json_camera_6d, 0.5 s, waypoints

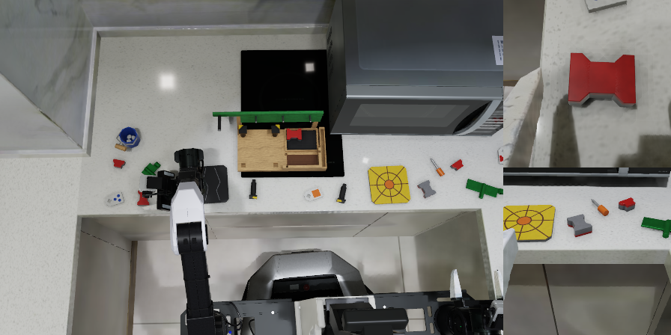R 549 260 1134, 1 -94 33, 100 2 3, 101. L -296 75 1328, -82 15 55, 1 -96 27, 71. Camera 1336, 0 -28 -96
{"right": {"position": [0.549, 0.260, 1.134], "rotation": [0.038, -0.327, -0.944, 0.999, 0.021, 0.033], "gripper": 0.101}, "left": {"position": [-0.296, 0.075, 1.328], "rotation": [-0.573, -0.226, -0.788, 0.007, -0.963, 0.271], "gripper": 0.071}}

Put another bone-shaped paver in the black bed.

{"right": {"position": [0.549, 0.260, 1.134], "rotation": [0.038, -0.327, -0.944, 0.999, 0.021, 0.033], "gripper": 0.101}, "left": {"position": [-0.310, 0.086, 1.351], "rotation": [-0.581, -0.233, -0.780, 0.006, -0.960, 0.282], "gripper": 0.070}}
